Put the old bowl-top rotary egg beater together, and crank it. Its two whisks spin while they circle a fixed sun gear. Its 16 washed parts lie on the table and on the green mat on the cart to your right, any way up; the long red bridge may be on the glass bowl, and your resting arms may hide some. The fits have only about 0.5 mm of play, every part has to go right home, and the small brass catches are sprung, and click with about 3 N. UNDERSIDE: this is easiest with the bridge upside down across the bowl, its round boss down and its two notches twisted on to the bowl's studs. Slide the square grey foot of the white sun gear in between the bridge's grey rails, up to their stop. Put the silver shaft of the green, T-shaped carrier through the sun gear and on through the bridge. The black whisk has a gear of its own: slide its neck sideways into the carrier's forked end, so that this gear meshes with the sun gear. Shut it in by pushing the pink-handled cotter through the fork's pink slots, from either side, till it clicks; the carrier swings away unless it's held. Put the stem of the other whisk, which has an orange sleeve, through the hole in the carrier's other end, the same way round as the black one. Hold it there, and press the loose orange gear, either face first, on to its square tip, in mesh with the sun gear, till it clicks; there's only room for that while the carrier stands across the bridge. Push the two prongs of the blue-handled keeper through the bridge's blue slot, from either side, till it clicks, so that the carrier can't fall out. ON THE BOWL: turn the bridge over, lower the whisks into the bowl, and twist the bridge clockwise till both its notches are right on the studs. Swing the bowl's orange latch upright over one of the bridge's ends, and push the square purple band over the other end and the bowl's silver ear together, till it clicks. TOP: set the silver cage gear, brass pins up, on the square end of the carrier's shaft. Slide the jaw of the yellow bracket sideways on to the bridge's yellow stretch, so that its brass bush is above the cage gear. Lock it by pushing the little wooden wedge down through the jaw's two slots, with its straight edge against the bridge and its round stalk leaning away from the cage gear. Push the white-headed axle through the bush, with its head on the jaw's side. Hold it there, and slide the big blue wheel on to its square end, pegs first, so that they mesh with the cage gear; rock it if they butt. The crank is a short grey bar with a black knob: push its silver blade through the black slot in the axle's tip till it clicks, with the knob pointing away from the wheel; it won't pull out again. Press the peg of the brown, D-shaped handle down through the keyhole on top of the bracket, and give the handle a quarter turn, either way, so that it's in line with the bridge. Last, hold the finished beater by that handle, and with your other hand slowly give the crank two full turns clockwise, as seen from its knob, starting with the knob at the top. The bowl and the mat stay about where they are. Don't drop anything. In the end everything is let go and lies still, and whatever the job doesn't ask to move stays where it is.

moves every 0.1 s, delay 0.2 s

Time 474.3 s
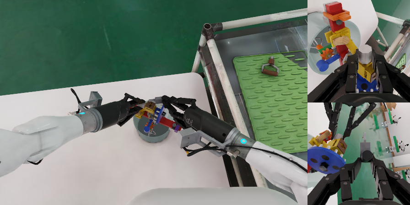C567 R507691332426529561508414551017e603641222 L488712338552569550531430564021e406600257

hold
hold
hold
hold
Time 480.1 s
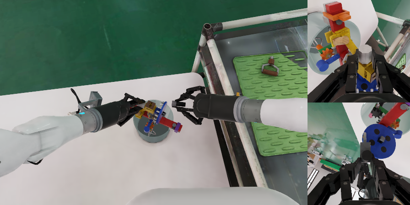C567 R516694330434566536488537408017e599621244 L488712338552569550531430564021e406600257

R497497494487509512490
R495498494487509512490
R494499495488509512490
R494500495488509512490
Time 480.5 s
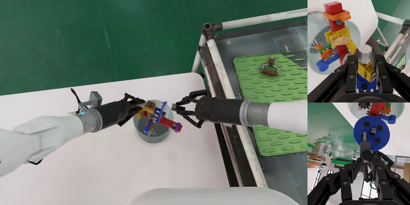C567 R515694327428561532471516406017e598623243 L488712338552569550531430564021e406600257

R493502498492506508490
R492503502496502504490
R492502504
R492501504499501501490
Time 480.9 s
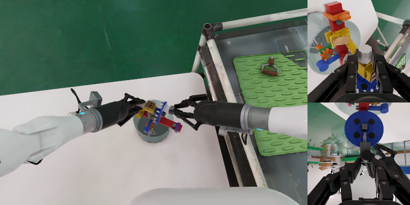C567 R513694326424556532461499408017e597626243 L488712338552569550531430564021e406600257

R492500504499501501490
R494503503499501501490
R497503502
hold
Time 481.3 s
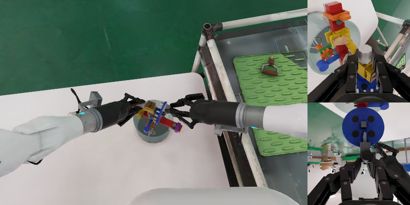C567 R510695327423555531460496408017e595627244 L488712338552569550531430564021e406600257

hold
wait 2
R499501502
R498502502502501500490
R497503502
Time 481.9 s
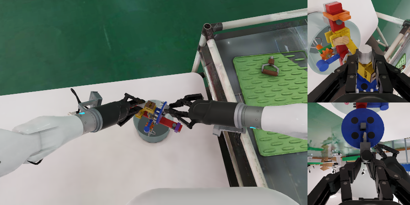C567 R510696327423555531460496409017e594627244 L488712338552569550531430564021e406600257

R499505501502501500490
R501502502
hold
hold
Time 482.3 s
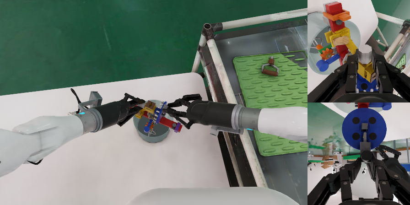C567 R508697328423554533459498409017e595629243 L487712338552569550531430564021e406600257

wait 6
R501501500
hold
R500502500
R500503500
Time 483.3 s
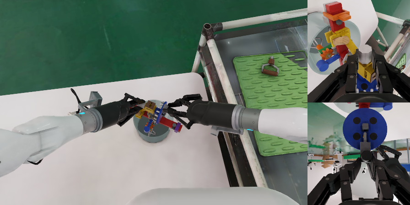C567 R509697328423554534459498409017e595629243 L488712338552569550531430564021e406600257

R500504500
R498503499
R497503498
R498505498
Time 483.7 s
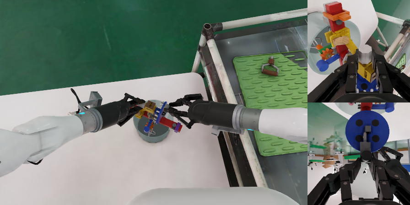C567 R510698329423554534458499409017e595629243 L488712338552569550531430564021e406600257

R498508498
R498509498
R500500500500500500490
hold
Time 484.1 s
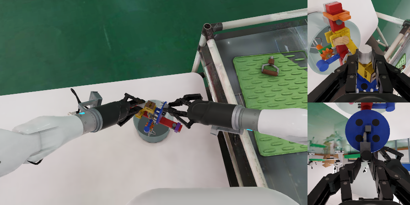C567 R509698329423553535458499409017e594630243 L488712338552569550531430564021e406600257

hold
hold
hold
hold
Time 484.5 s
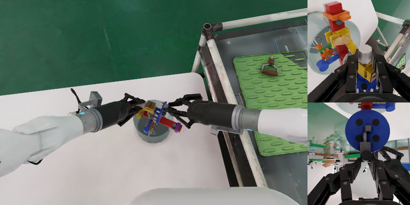C567 R509698329423553535458499409017e594630243 L488712338552569550531430564021e406600257

R499501498
R499501497
R499501497
R499501497
R499501498
R499502498
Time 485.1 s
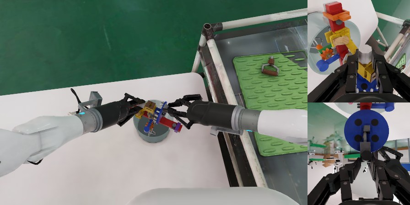C567 R509698328423553535458499409017e594630242 L488712338552569550531430564021e406600257

R500502498
R500501498
hold
hold
